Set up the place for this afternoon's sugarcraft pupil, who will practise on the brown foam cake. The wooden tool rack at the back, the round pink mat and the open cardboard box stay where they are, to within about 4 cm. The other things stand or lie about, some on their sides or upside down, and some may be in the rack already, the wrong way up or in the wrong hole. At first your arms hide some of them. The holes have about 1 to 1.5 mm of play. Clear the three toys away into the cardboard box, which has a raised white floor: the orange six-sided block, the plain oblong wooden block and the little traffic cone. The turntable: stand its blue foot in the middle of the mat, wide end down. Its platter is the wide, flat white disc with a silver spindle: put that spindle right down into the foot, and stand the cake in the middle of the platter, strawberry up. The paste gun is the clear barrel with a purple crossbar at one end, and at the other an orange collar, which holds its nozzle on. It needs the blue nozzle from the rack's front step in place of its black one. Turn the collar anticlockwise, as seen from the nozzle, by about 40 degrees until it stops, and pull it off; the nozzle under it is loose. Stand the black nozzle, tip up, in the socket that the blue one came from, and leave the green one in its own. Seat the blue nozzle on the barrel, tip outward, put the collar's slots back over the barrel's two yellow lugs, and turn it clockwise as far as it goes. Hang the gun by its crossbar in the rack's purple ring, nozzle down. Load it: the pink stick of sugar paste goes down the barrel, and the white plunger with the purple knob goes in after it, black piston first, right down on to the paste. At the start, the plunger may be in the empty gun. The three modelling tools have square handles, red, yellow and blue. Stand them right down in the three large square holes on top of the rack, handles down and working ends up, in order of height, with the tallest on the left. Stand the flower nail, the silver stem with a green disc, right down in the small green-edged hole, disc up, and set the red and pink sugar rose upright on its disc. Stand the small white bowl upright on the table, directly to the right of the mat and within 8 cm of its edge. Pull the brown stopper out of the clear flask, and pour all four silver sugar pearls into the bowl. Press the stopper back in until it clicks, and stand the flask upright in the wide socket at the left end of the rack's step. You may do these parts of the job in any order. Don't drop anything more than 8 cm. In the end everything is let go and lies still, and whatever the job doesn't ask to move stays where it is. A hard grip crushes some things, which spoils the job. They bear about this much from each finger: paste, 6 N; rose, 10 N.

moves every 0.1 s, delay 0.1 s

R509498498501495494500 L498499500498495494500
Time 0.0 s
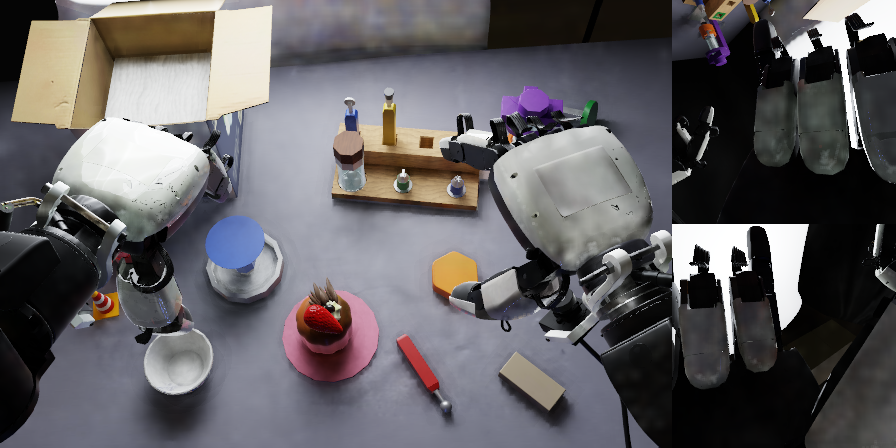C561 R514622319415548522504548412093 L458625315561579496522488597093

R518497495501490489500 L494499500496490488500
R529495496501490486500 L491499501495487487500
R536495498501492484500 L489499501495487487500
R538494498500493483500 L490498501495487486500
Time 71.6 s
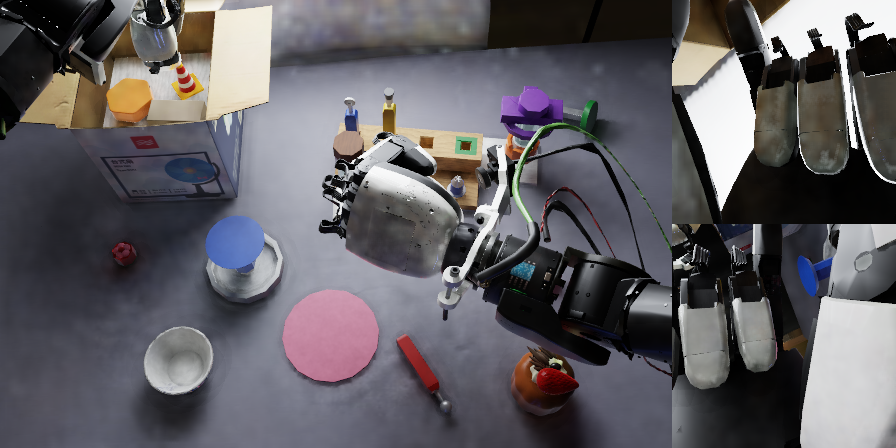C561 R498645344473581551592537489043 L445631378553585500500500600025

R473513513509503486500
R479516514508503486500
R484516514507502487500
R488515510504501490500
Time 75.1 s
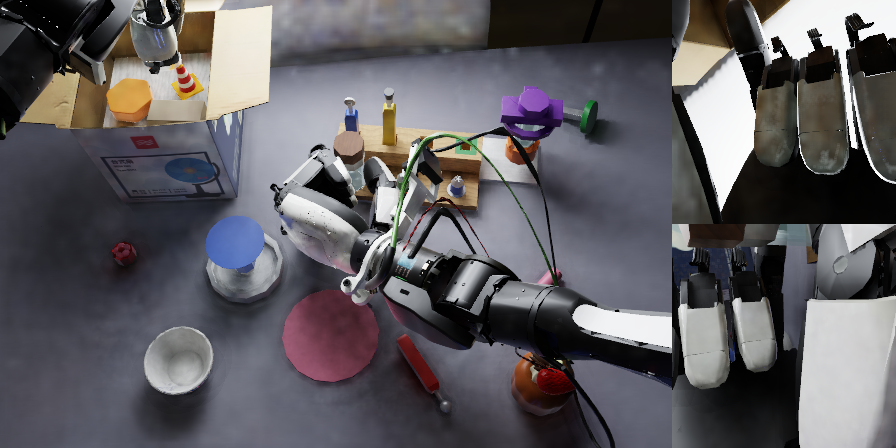C561 R489663358508571570599501487027 L445631378553585500500500600025

R500480501
R500471501
R500476502
R500487502
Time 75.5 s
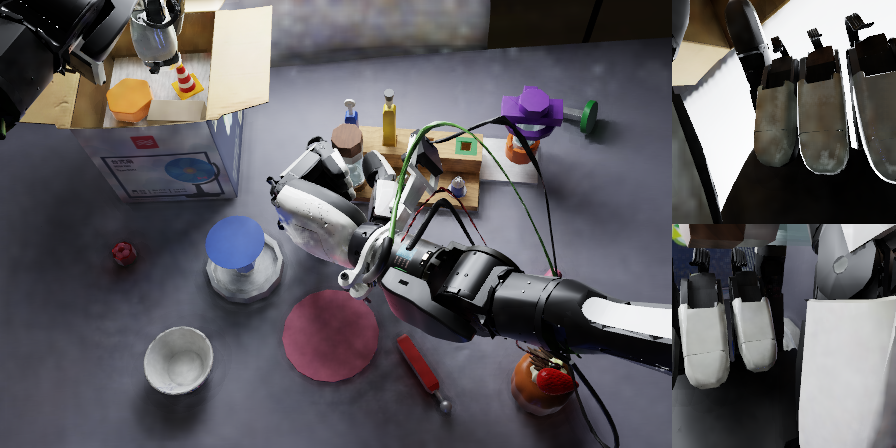C561 R489658358509572569599500487027 L445631378553585500500500600025

R501496501
R501498501
R501498501
R501498501
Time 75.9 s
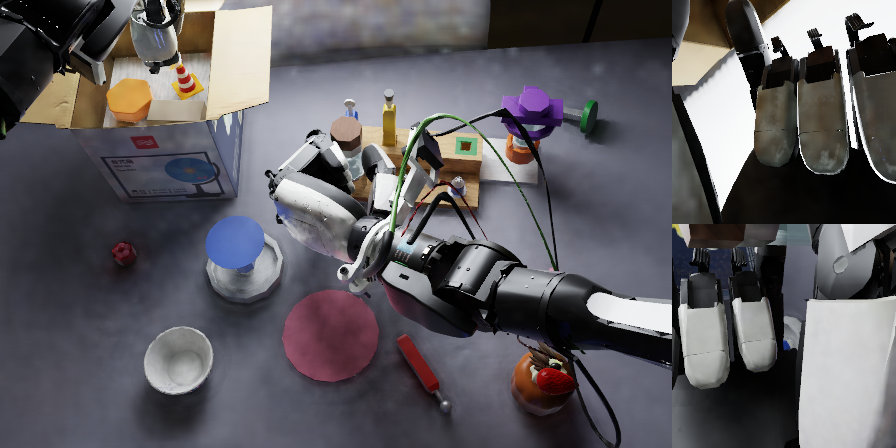C561 R489657358509572569599501487027 L445631378553585500500500600025

R501498501
hold
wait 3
R503498494495498495500
R508498489490496490500
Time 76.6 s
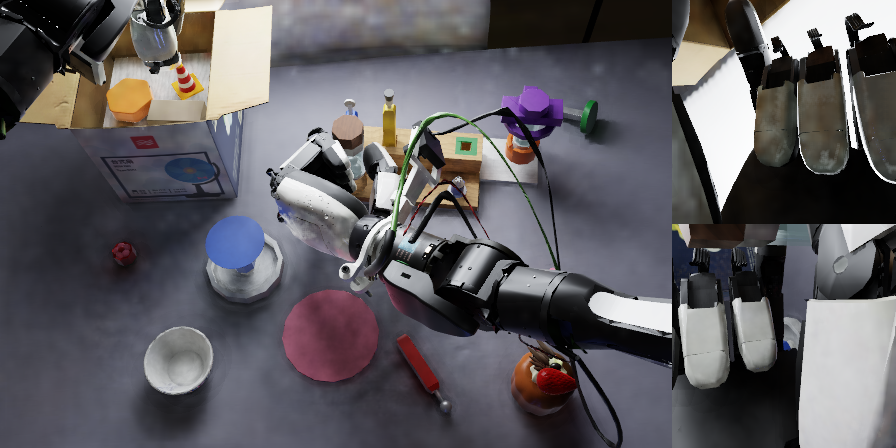C561 R490657358509573568599500487027 L445631378553585500500500600025

R512495486489497485500
R516494487491501483500
R512498484492502484500
R508498488497505490500
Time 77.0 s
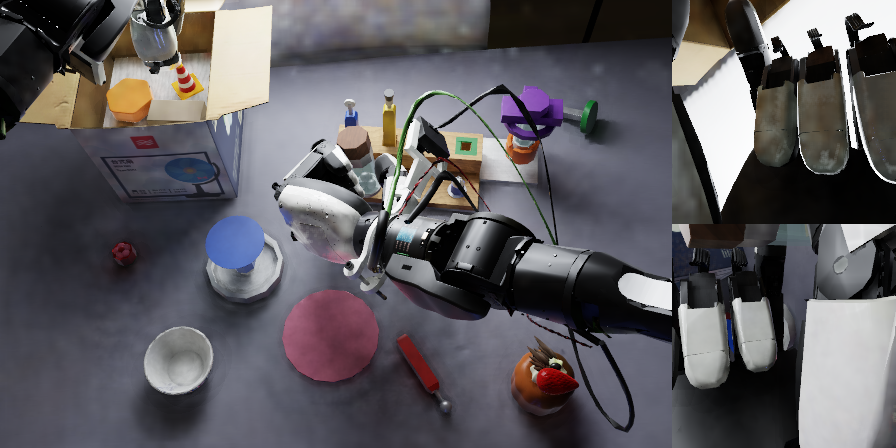C561 R493656353521580557598480491027 L445631378553585500500500600025

R508498487498507489500
R509501482499511488500
R509501478501514488500
R506504477504515492500
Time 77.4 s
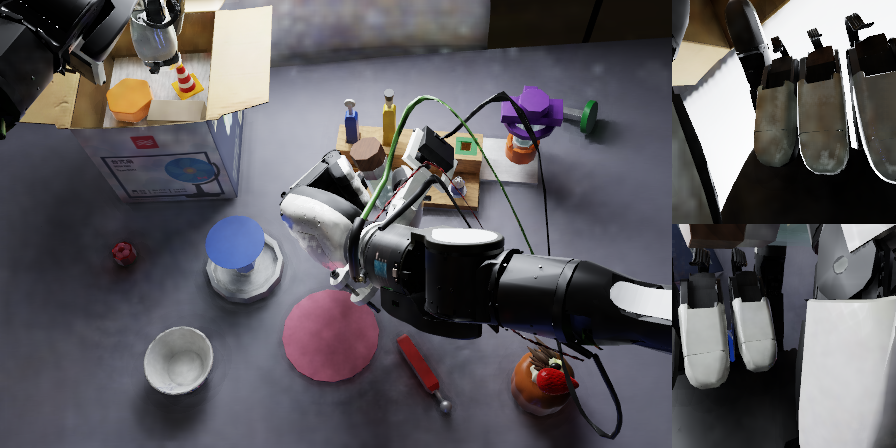C561 R498655348540577550592466479027 L445631378553585500500500600025

R504505477505515495500
R504508478507515499500
R505509479508515502500
R505510481508514503500
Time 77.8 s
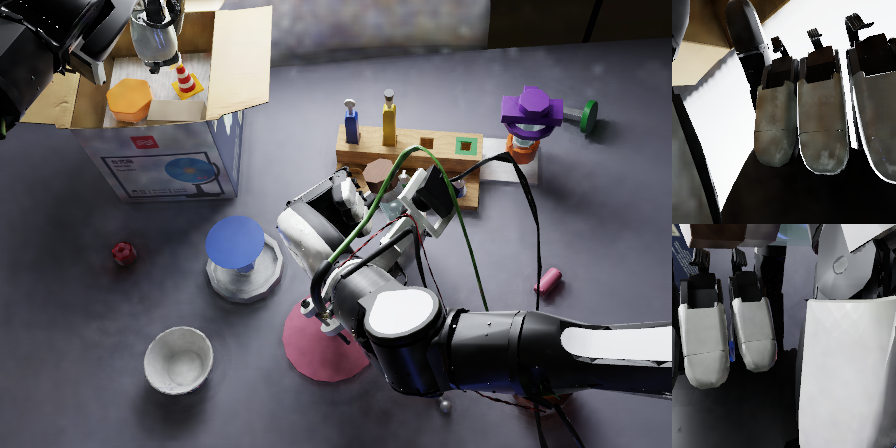C561 R501655341553571546583467456027 L445631378553585500500500600025

R505510483509513505500
R505509485510512507500
R505510486509512508500
R506510488509511510500
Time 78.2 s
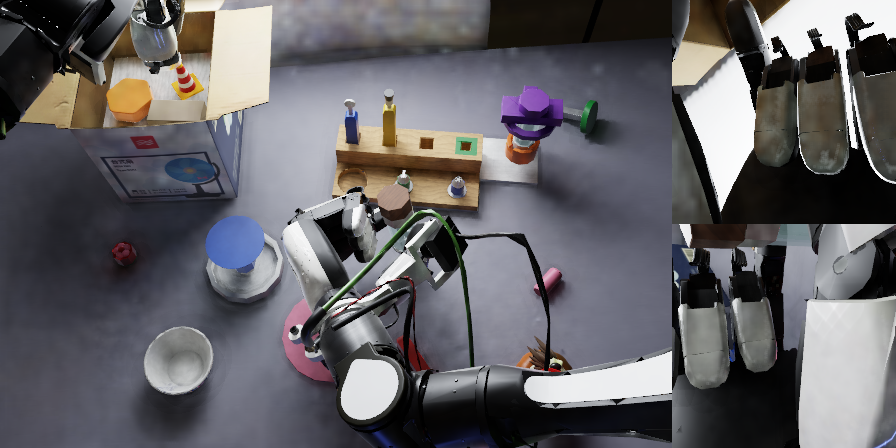C561 R503658336554570546576482438027 L445631378553585500500500600025

R505509490509509509500
R504507492506506505500
R503508494503504502500
R501508497502502502500
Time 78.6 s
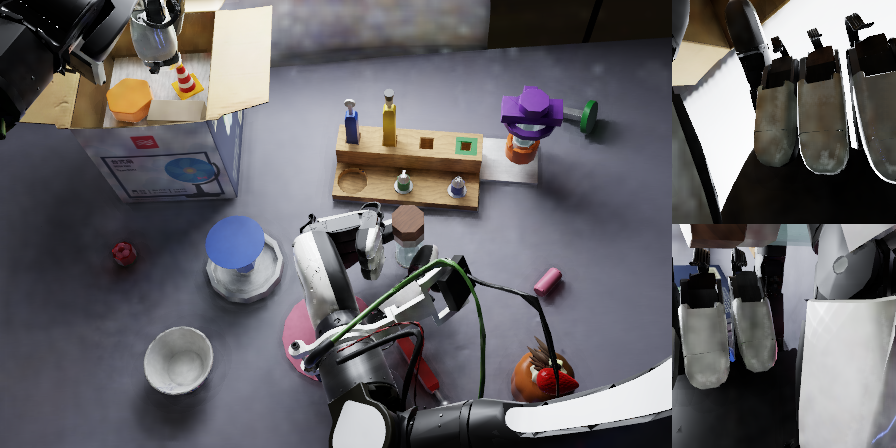C561 R505661333551572547570496429027 L445631378553585500500500600025

R501508498503502502500
R502509498502502501500
R502507498
R501505498
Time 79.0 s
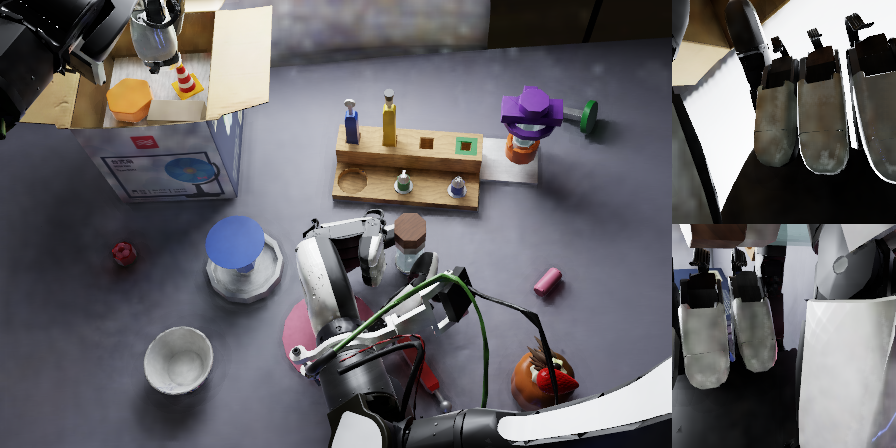C561 R505663332550572548569500428027 L445631378553585500500500600025

hold
hold
hold
hold
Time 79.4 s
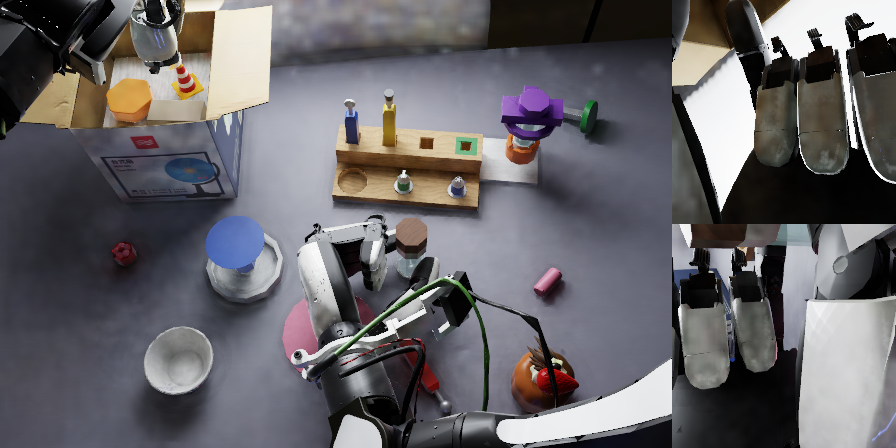C561 R505664332551572548569500427027 L445631378553585500500500600025

hold
hold
hold
R500501500501500501500
R500503500501500503500
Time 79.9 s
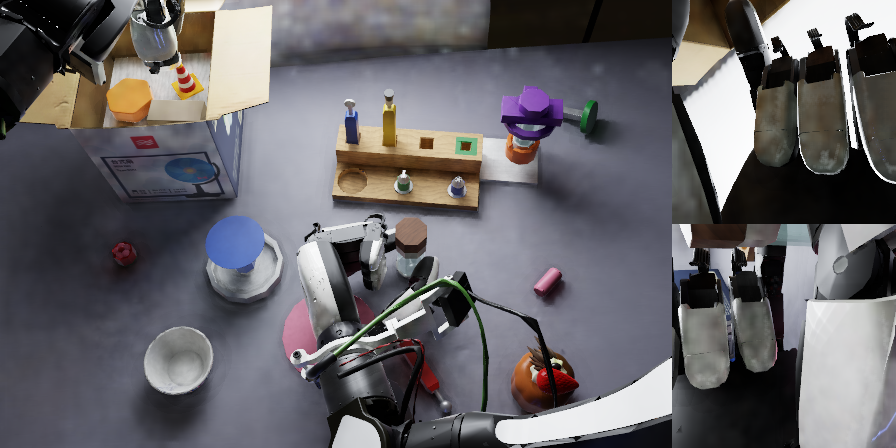C561 R505664332550571548569501427027 L445631378553585500500500600025

R501504500
R500503500
hold
hold
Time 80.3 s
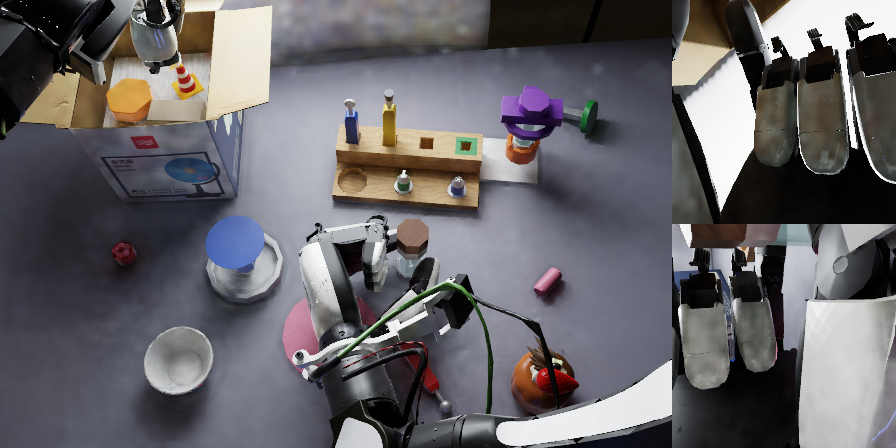C561 R505665332549572549568503427027 L445631378553585500500500600025

hold
hold
R500501500499499500522 L509489499501500500496
R500501500500500500522 L519477497
R501500500500500500515 L523472497
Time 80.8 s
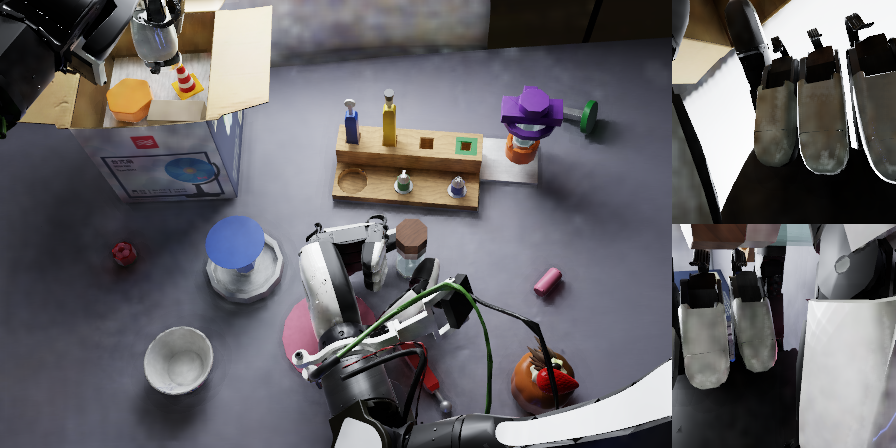C561 R505665332549572549568503427031 L446629377553585500498501600025

R500500500500500500510 L530479496500502497500
R501501500500500500507 L536486494499502496500
R501501500500500500506 L536490494499502496500
R501500499500500500505 L538493494500503496500
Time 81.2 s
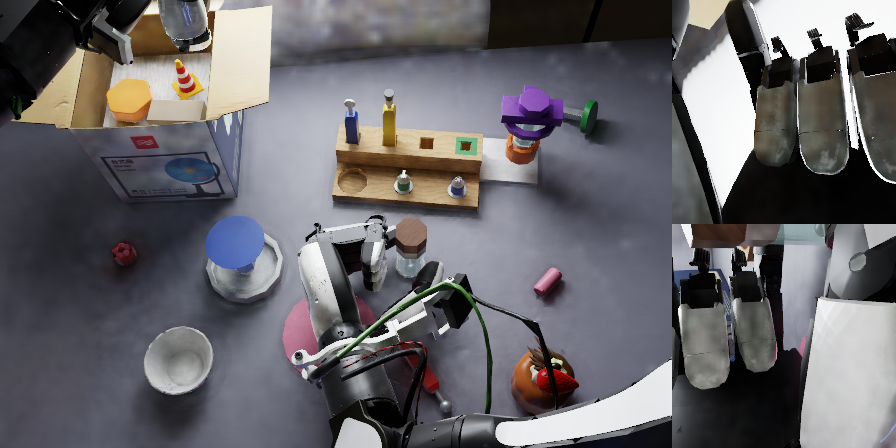C561 R505665332549572549569503427039 L457621375557582500500501600025

R500500500 L539497494500503496500
L538499494500503497500
R500495500 L538502494500503497500
R499491499 L539505494501503496500
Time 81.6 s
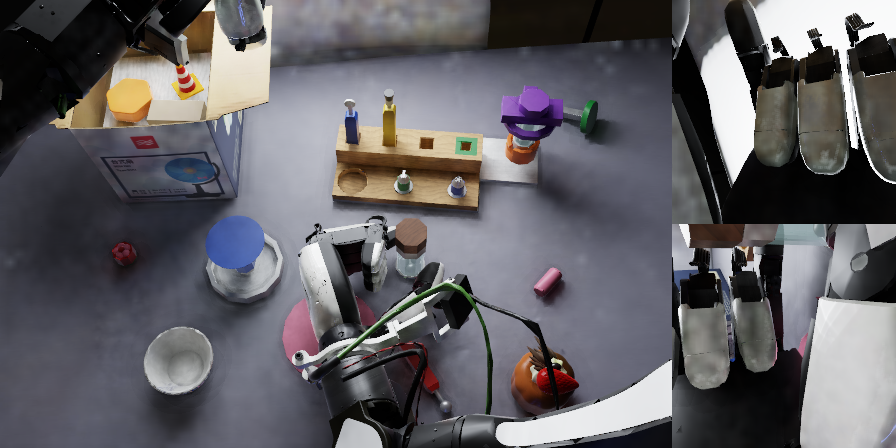C561 R505665332549572549569503427040 L471620373562578498502501600025

R498488499 L536508493500503497500
R497484499 L535511494500503498500
R497482498 L536513495500503496500
R497481498 L535515494500503497500
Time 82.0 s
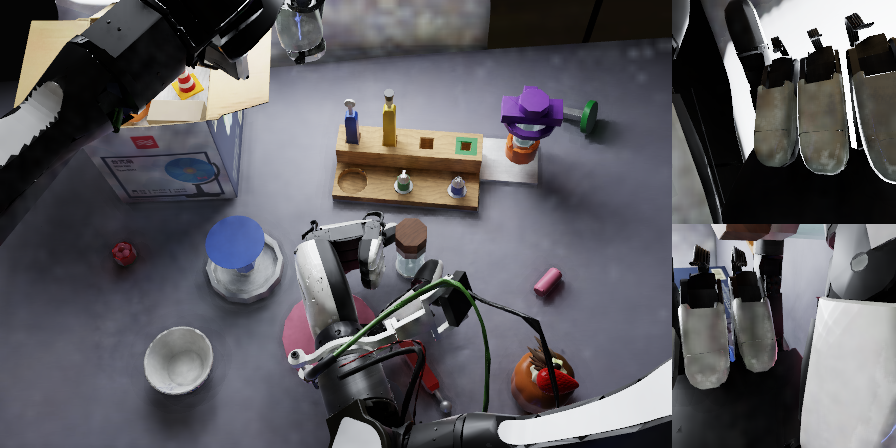C561 R504661331549572549569502428040 L485623370566575497504500600025

R498488499 L531520494500502498500
R500494500 L529523495501502498500
L526525495
L516516497
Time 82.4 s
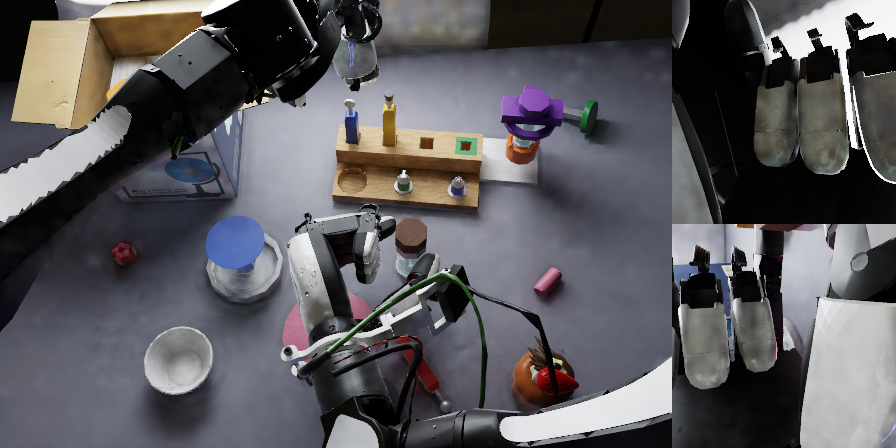C561 R503657331549572549569503428040 L496630368570571496506500600025

L510514499
L506515501
L502517501
L502515500
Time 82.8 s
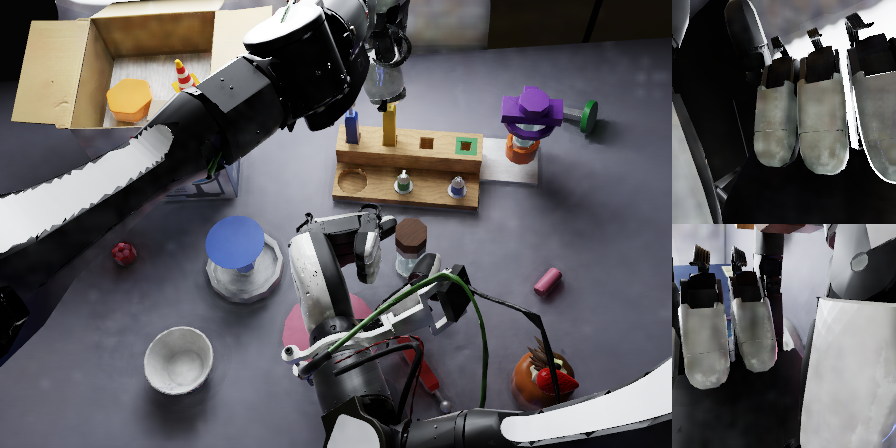C561 R504657331549572549569503428040 L501636367570571495508500600025

L503511500
L504509499
L504508500
L502508500
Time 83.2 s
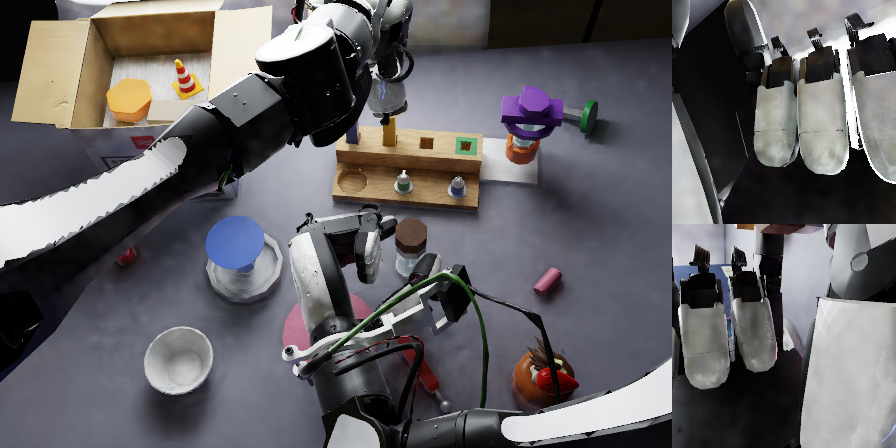C561 R504657331549572549569503428040 L502640367569572495507500600025

L502507500
L502507500
L501504500
hold
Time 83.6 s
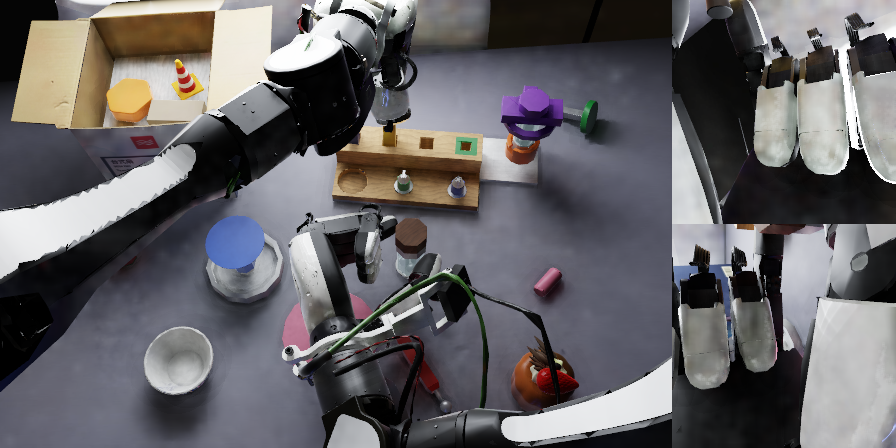C561 R504657331549572549569503428040 L503643366569572495507500600025

hold
hold
L499507500
L497513499
L495519498499500500500
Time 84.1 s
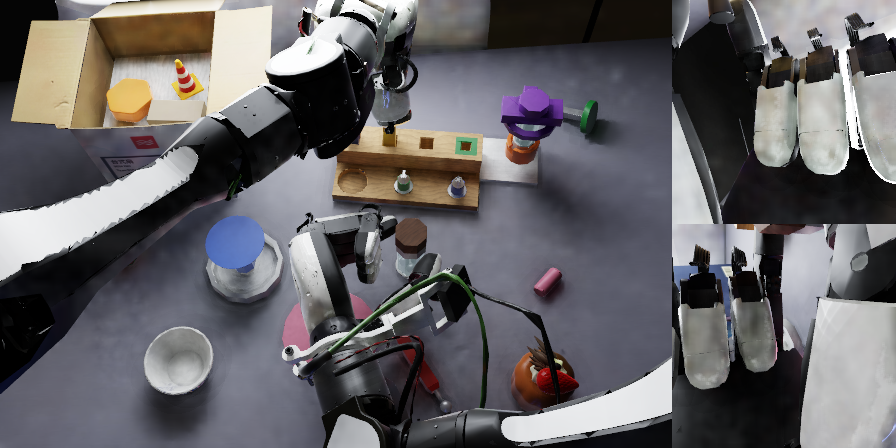C561 R504657331549572549569503428040 L503644367570572495507499600025

L495519499
L496512500
L498507500
L500503500500500500482
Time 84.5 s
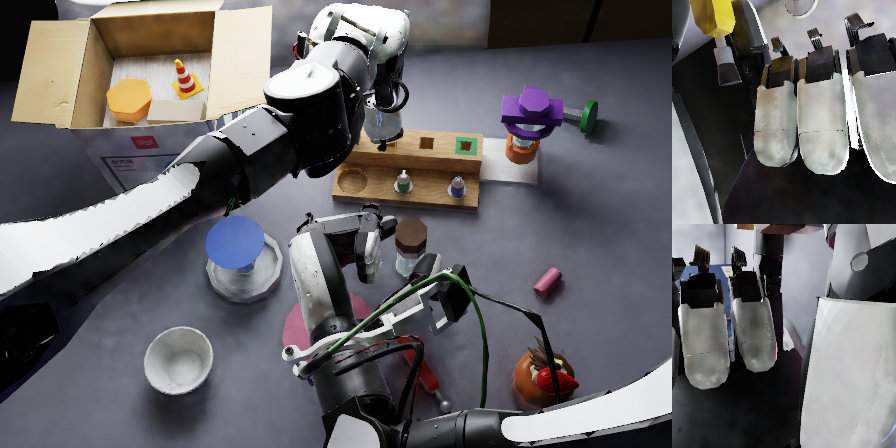C561 R504657331549572549569503428040 L501650366570572495507500600025

L500501500500500500482
L501500500500500500489
hold
hold
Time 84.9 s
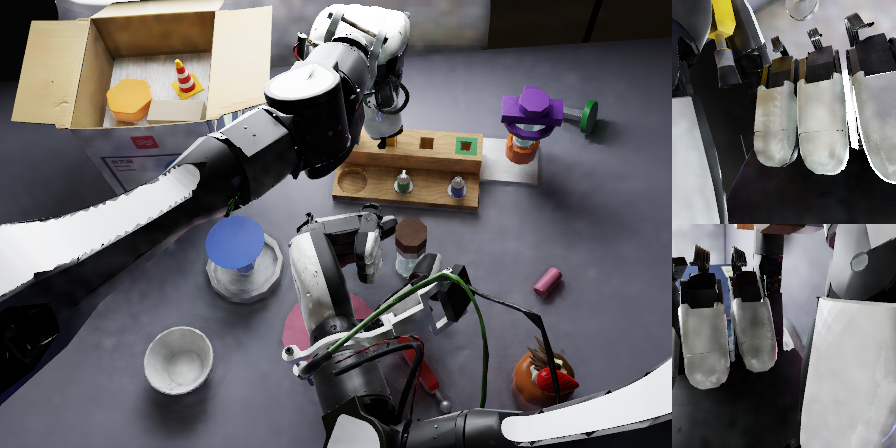C561 R504657331549572549569503428040 L501651366570571495507500600011

hold
L499494500
L499488501
L500478501
L501471500
L501468500
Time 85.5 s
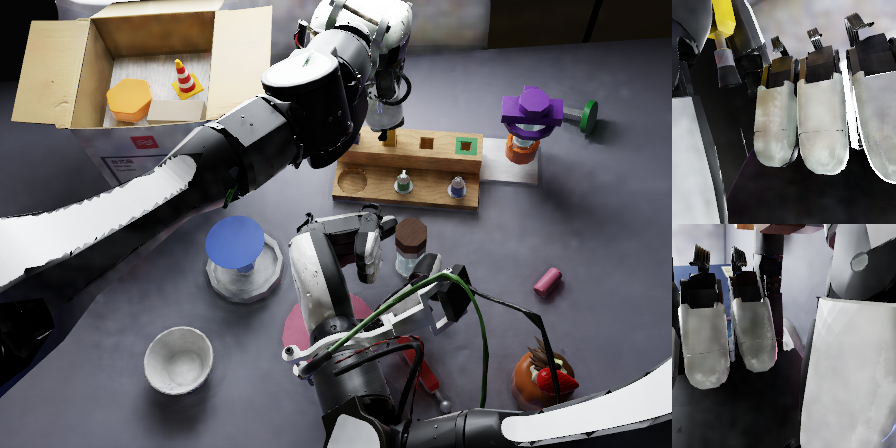C561 R504657331549572549569503428040 L501646366569572494508500600011

L501469500
L500481500
L500493499
hold
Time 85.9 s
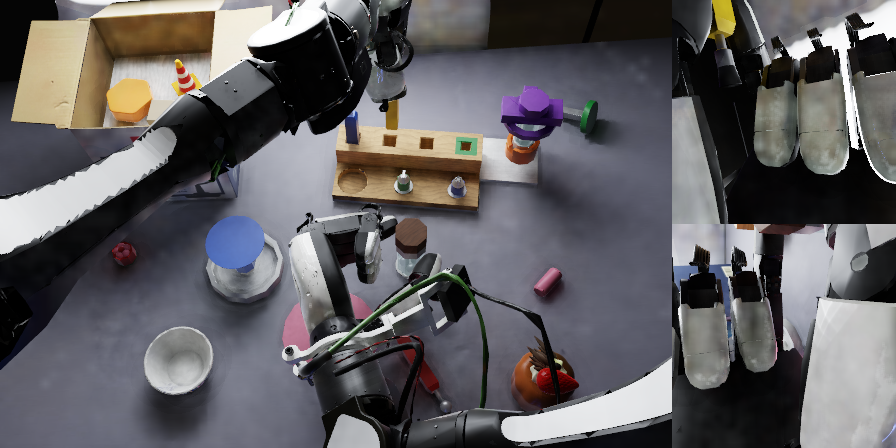C561 R504657331549572549569503428040 L502636367570571495508500600011

hold
hold
hold
L490495490
L480490480
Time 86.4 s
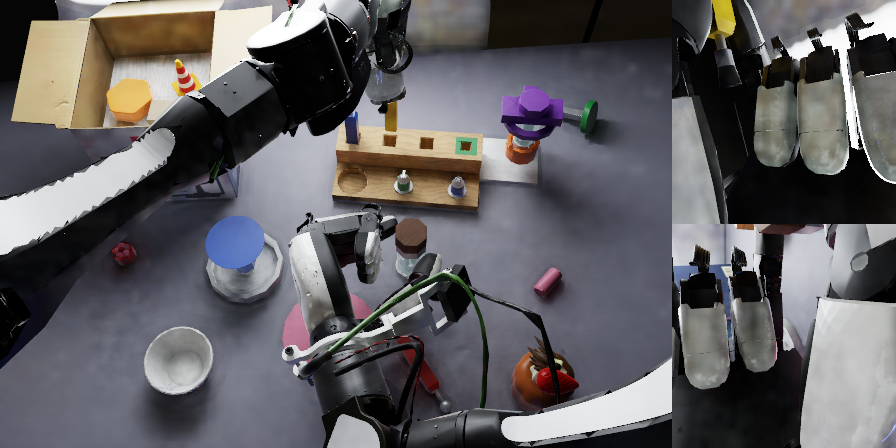C561 R504657331549572549569503428040 L501636366570571494508500600011

L473487476
R504486502499502503500 L471486476
R509472504498502507500 L473486475
R512459508499502509500 L475487474
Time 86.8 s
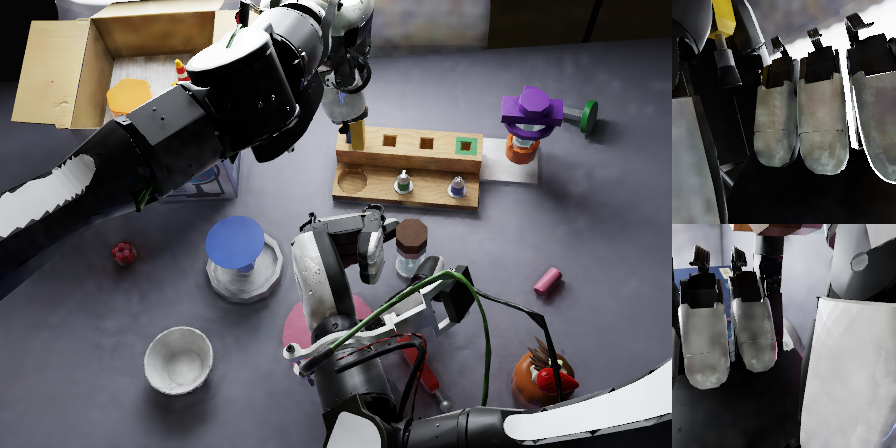C561 R505656330548575546568502427040 L491632357570572495507501600011

R510469508500502506500 L484491483
R511472507499503506496 L484492483
R511470505497503508500 L480489479
R511461507498502510500 L477487474
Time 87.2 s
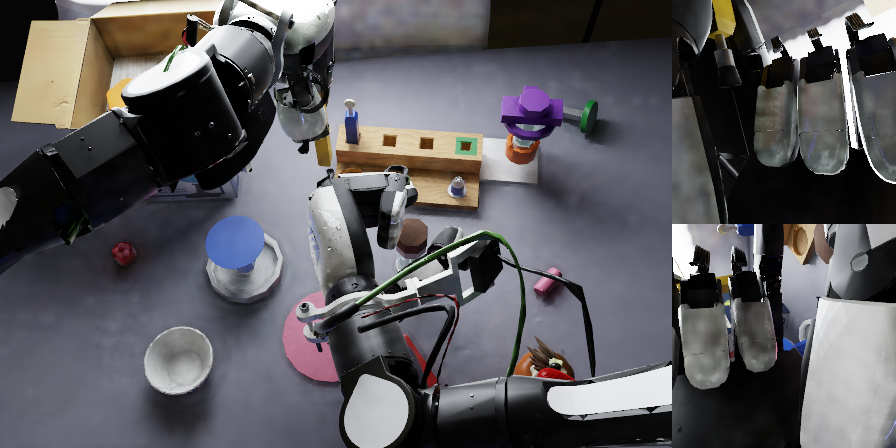C561 R509644332543580543565506424040 L484628350570572495507500600011

R508469508500502507500 L482491484
R510471508499503507500 L482492484
R511470507496503509500 L480490479
R512460510498503511500 L478487474
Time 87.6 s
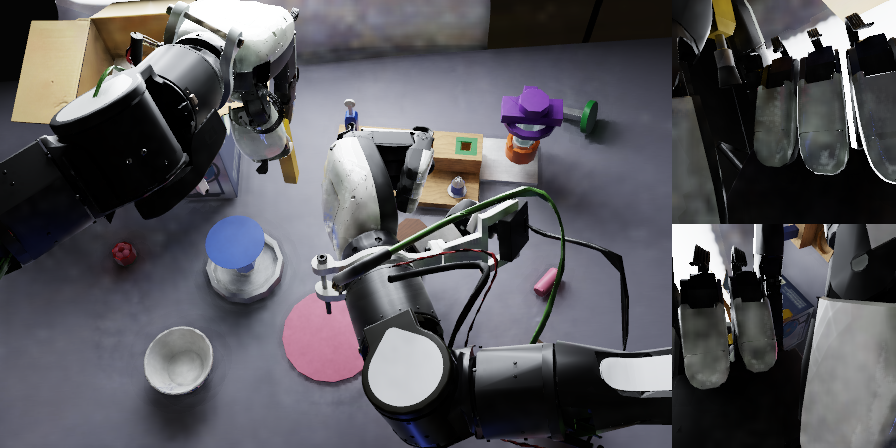C561 R512634334535586538561510421040 L476625343569572495507500600011

R509468509501503507500 L483491484
R511471509499504508500 L493496493
R510471508496504511500
R509464512498504512500 L503499499
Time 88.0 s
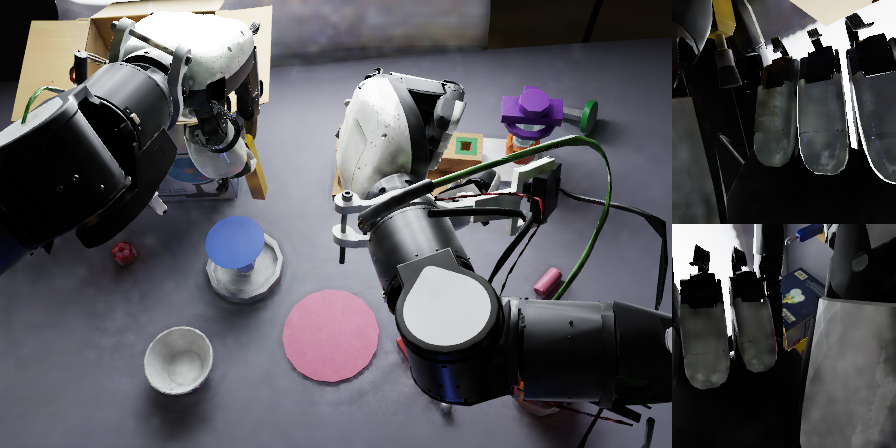C561 R515623336526591532556513418040 L469622338569572495506501600011

R511460515498505514495
R511462515496506517495
R509472513498505512500
R508473515499506511500
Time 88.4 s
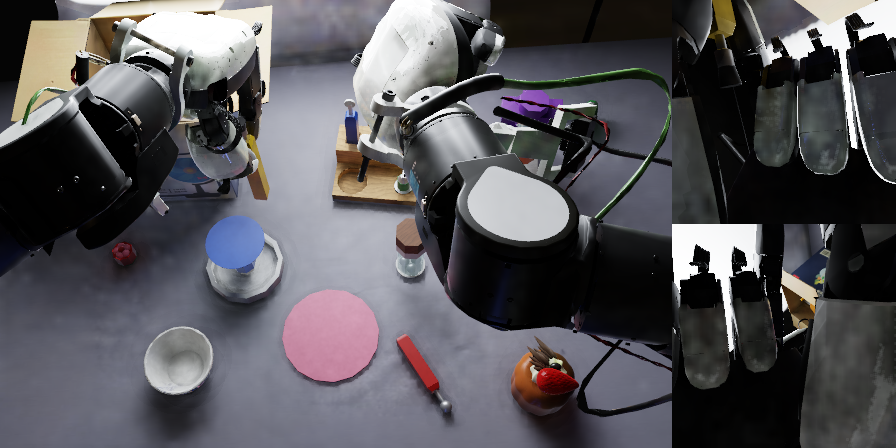C561 R518610340510596527548519414037 L469622338570572495506500600011

R505477513495506515500
R503475517495507518500
R504475520496508519500
R501485518495507518494
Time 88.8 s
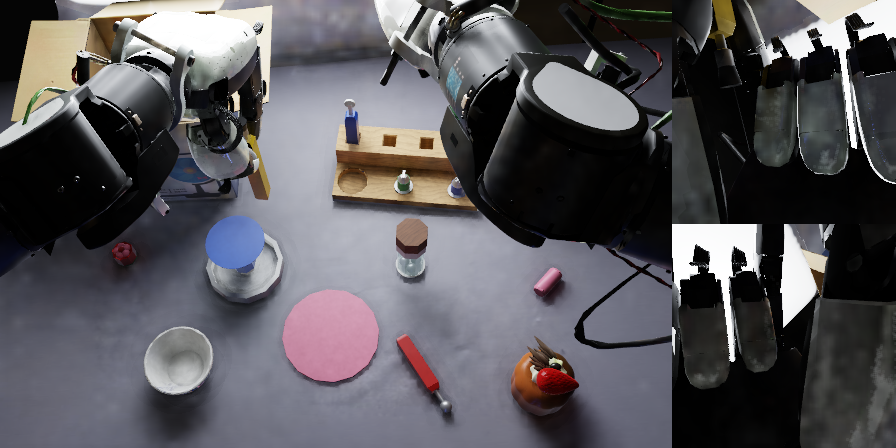C561 R519602344492598521537522410037 L470622338570572495507500600011

R498490518494507518494
R495498518494507518493
R493502518494507517495
R489510517494506517495
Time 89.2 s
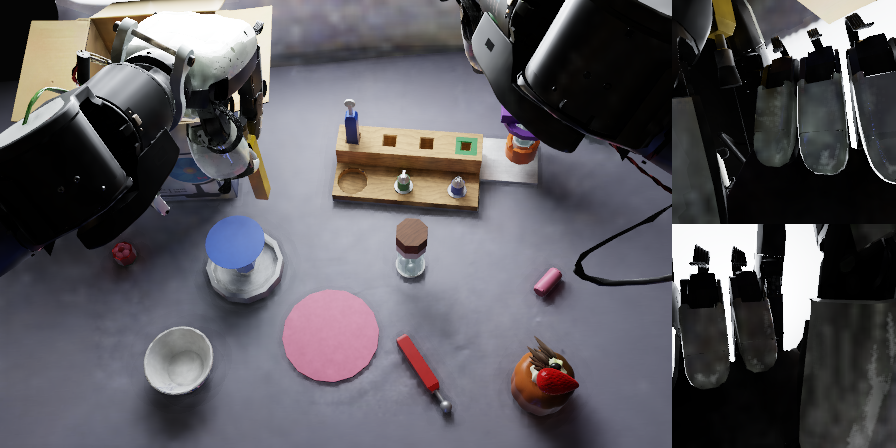C561 R518600350469594515522522405031 L470622338570572495507500600011

R487515517494506517500
R485523517494506516500
R483527517494506516500
R482531514494505514500
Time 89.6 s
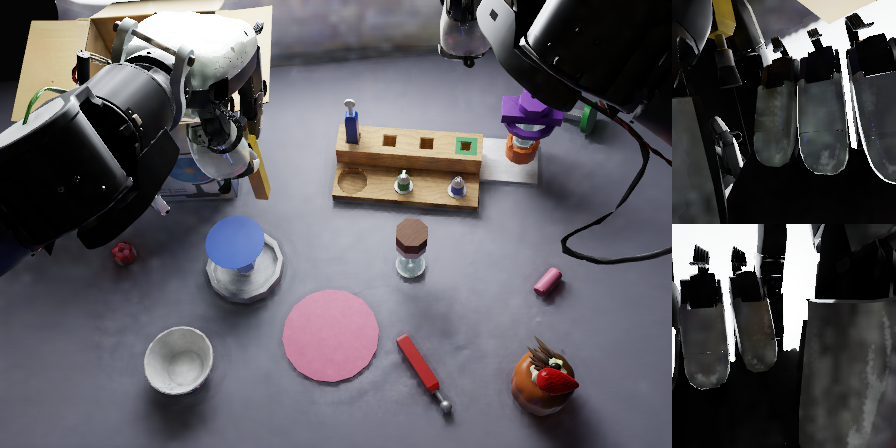C561 R512606356446584511508519402028 L470622338570572495507500600011

R481533513494504513500
R485528510496503510500
R485529509496503508500
R483531508496503509500
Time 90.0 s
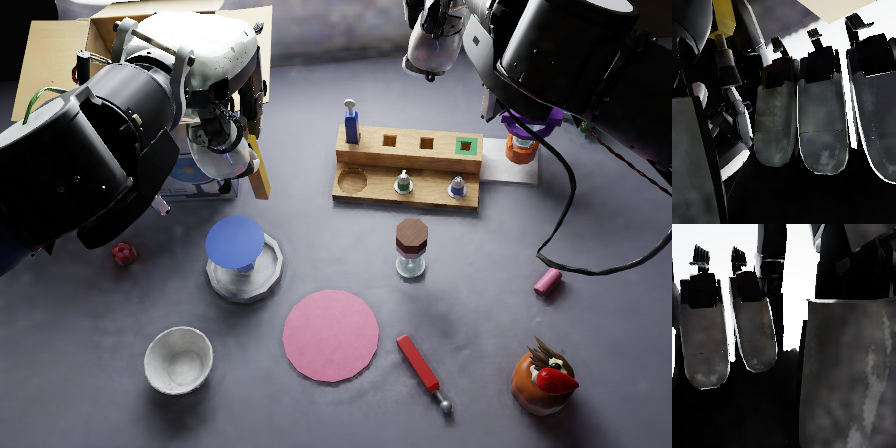C561 R506617361432573511499513401028 L470622338570572495507500600011

R480535508496503510500
R487524504497501505500
R488525504497501504500
R484527507497502508500
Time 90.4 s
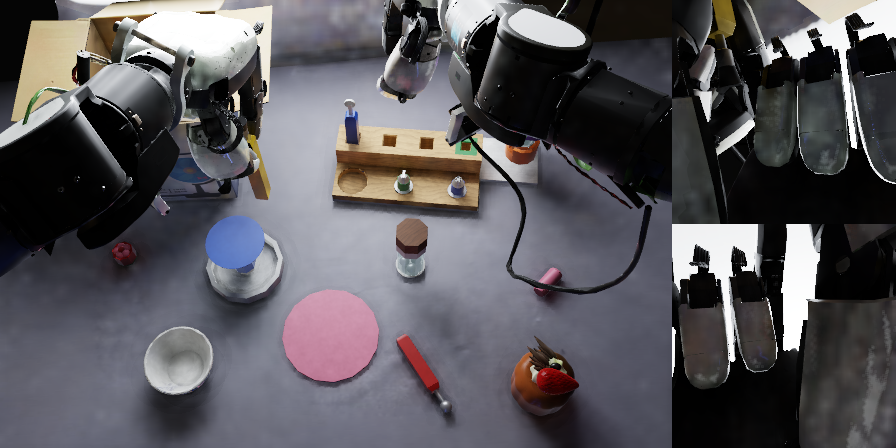C561 R501627364424565511493508401028 L470622338570572495507500600011

R482533506496502508500
R487528503497501505500
R488522503498501503500
R489519503498501504500
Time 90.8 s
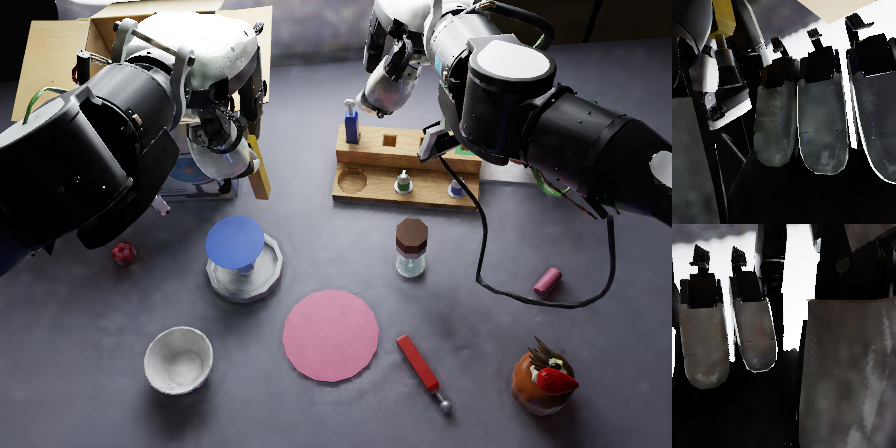C561 R496637366419557511489504401028 L470622338570572495507500600011

R490517503499501504500
R491516501499500502500
R493514501498500501500
R493510501499500502500
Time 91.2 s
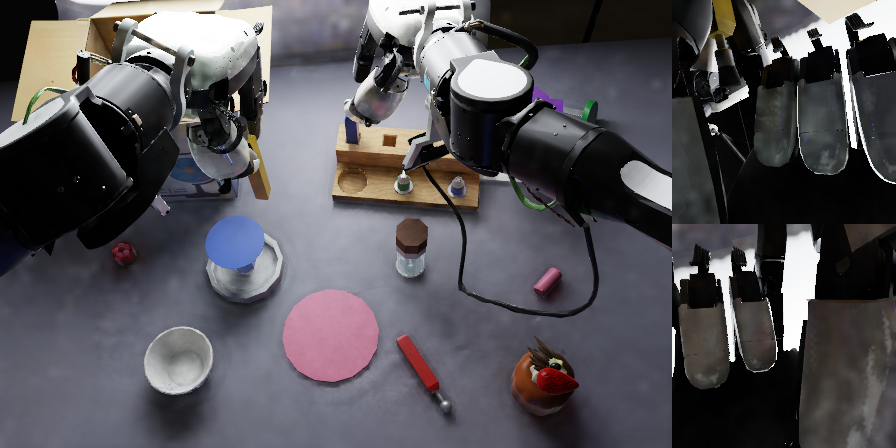C561 R493642368416553512487502401028 L470622338570572495507500600011

R494508501499500502500
R496509501499500501500
R495509501499501502500
R495509501
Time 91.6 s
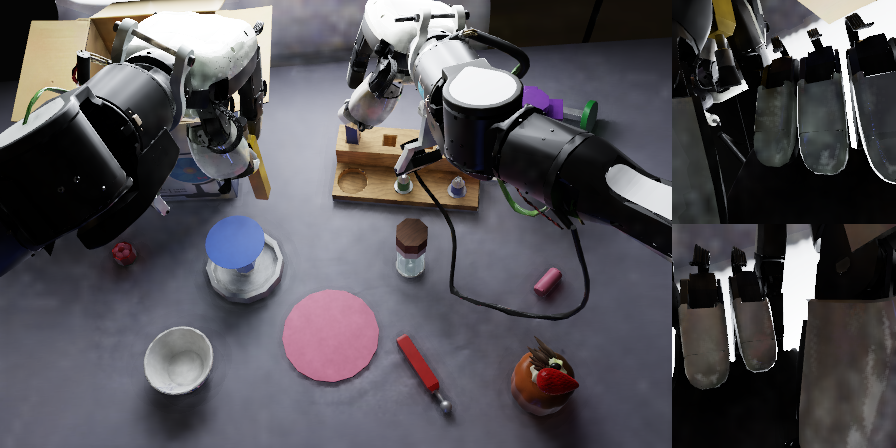C561 R491645368415551512487501401028 L470622338570572495507500600011

R496507500
R497503500
R498501500
hold
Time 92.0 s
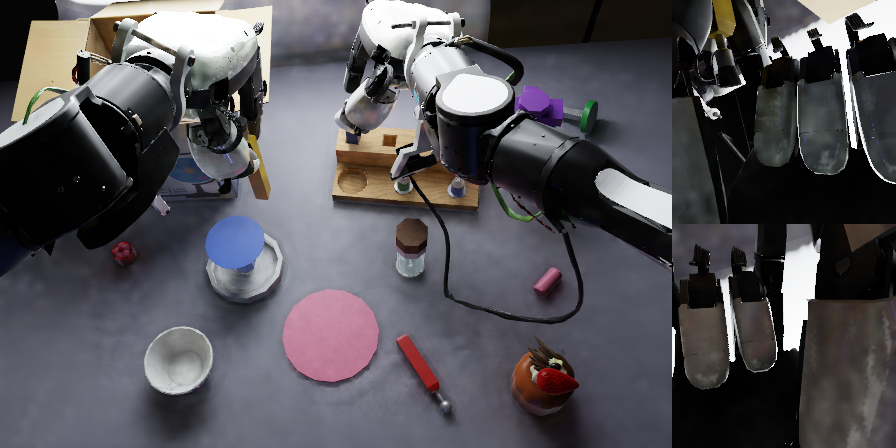C561 R490646369414550512486500401028 L470622338570572495507500600011

hold
R498507500500495502500
R498514499500491503500
R501521499499494501500
R503522499
R500515499
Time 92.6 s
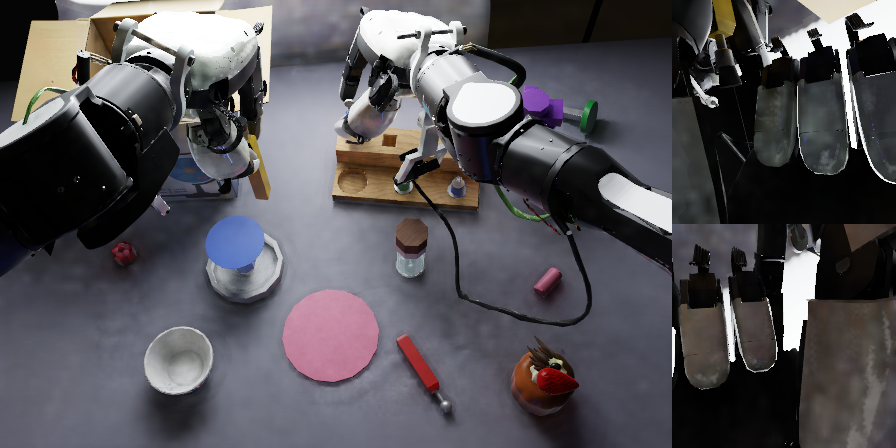C561 R490651369412548506494500400028 L470622338570572495507500600011

R499509499
R498504499500500500479
R499502500500500500479
R500501500500500500488
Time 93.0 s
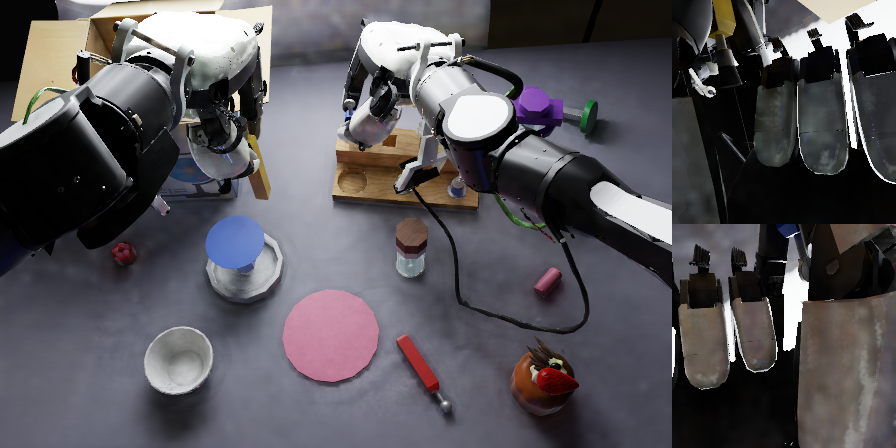C561 R489654368412548506494500400015 L470622338570572495507500600011

hold
hold
hold
R500495500
R500489501
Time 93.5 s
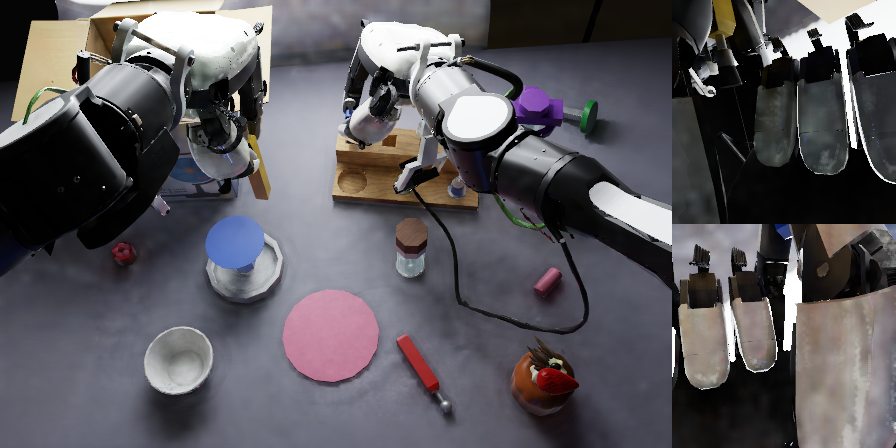C561 R489654368412548506494500400012 L470622338570572495507500600011

R500478501
R501469502
R501464503
R500464502
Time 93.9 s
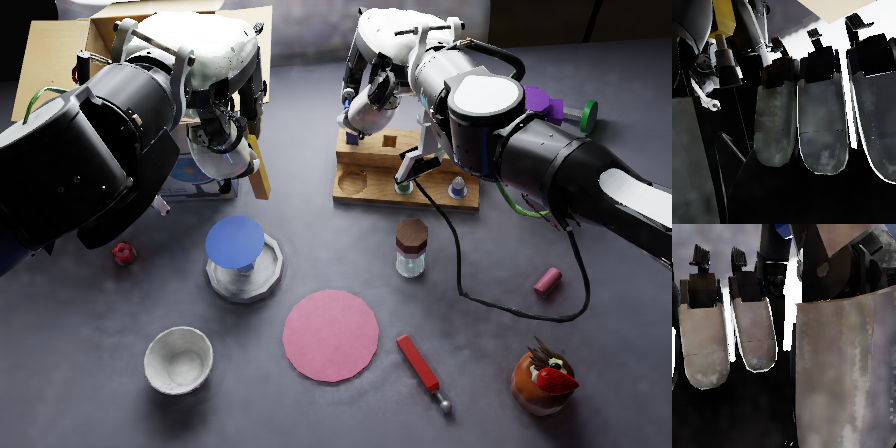C561 R489648368413549504494499400012 L470622338570572495507500600011

R501476502
R501488501
R501496501
hold
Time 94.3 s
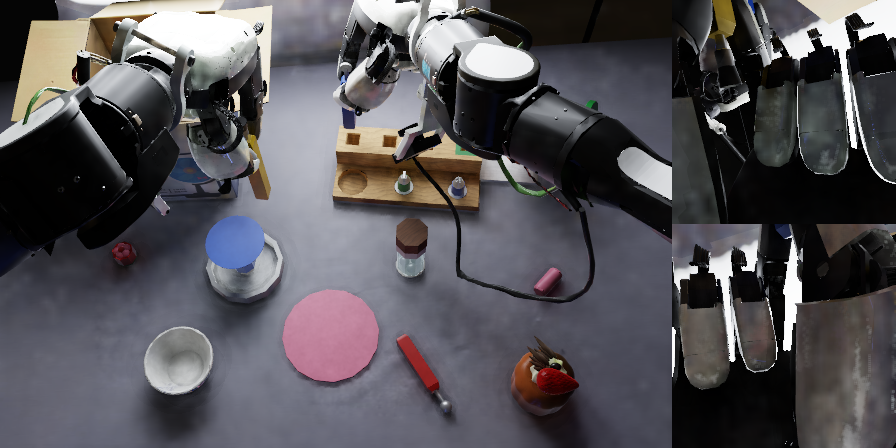C561 R489640369412548505494500400012 L470622338570572495507500600011

hold
R510500498500502499500
R518501497
R521502497500503499500
R521503498500503499500
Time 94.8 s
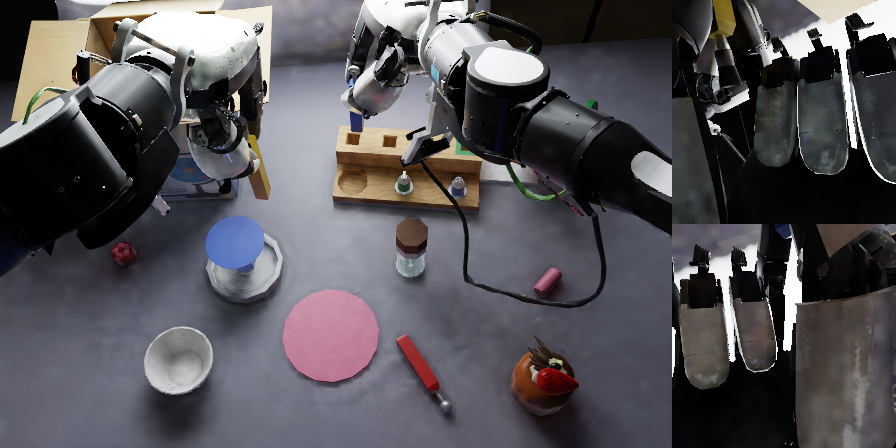C561 R492640367413548506493500400012 L470622338570572495507500600011

R516502498
R512502498499502500500
R508503499
R505505499
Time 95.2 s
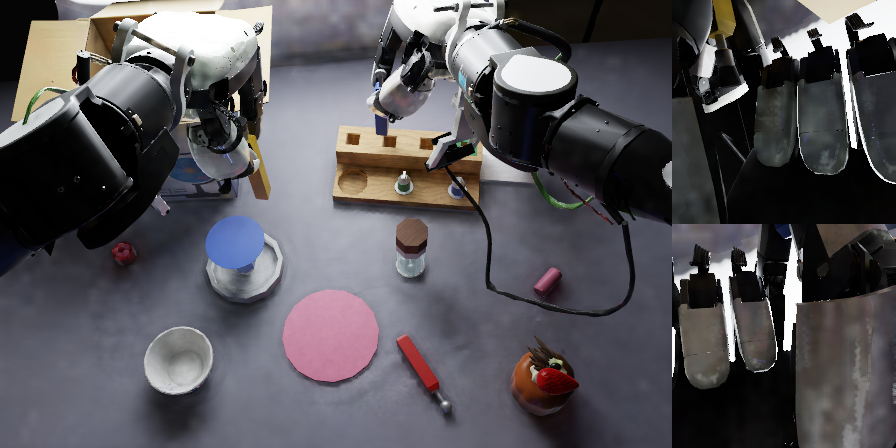C561 R498641367413549509490500401012 L470622338570572495507500600011

R504507499
R505507499
R504506500
R503503500
